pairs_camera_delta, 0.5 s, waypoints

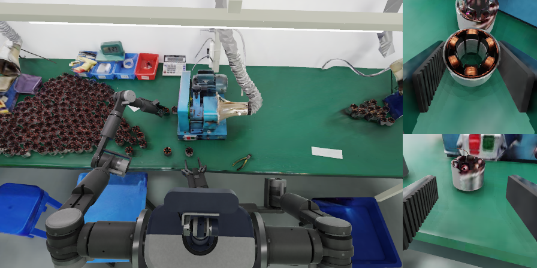R -49 140 1271, -19 -63 75, 98 -16 12, 61. L -213 -137 1443, 56 12 82, 51 73 -45, 43. Camera 1187, 1 -53 -85

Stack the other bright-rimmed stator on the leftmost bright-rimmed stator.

R: position x=+80 y=-45 z=-29 rotation rx=-29.8 ry=+4.0 rz=-1.2 grip=+2 | L: position x=-8 y=+21 z=-82 rotation rx=+0.4 ry=+4.8 rz=+7.4 grip=-43
